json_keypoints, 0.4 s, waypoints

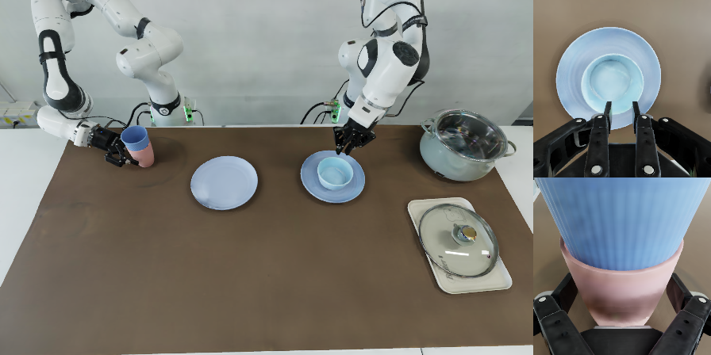R 320 -425 47, 22 92 -31, 97 -23 1, 87. L 407 240 157, 2 -22 -98, 8 -97 22, 27. Camera 1043 -36 899, -58 4 -81, 3 100 2
{"right": {"points": [294.1, -535.7, 84.8, 268.2, -412.6, 46.9, 372.2, -436.9, 47.6]}, "left": {"points": [405.2, 265.7, 274.3, 409.3, 216.9, 162.3, 405.5, 262.7, 152.1]}}

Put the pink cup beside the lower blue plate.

{"right": {"points": [294.2, -535.0, 84.5, 268.3, -411.8, 46.7, 372.5, -436.2, 47.4]}, "left": {"points": [410.5, 202.9, 294.5, 414.0, 153.4, 182.2, 410.0, 204.4, 171.7]}}
